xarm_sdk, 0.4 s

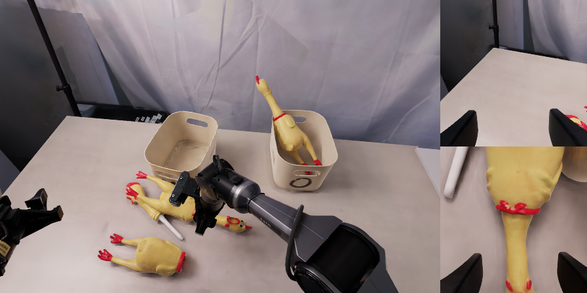R 335 48 97, 24 11 -97, 95 -21 21, 61. L 202 379 290, 86 37 -37, 38 -92 -3, 58. Camera -21 -25 727, 68 8 -73, 12 -99 0
right.set_servo_cartesian([334.9, 47.5, 96.9, 167.7, -9.0, 79.5])
right.set_gripper_position(519)
left.set_servo_cartesian([202.3, 379.1, 290.2, -175.7, -68.5, 18.5])
left.set_gripper_position(493)

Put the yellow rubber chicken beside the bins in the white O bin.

right.set_servo_cartesian([343.6, 51.1, 55.2, 168.8, -9.3, 79.9])
right.set_gripper_position(511)
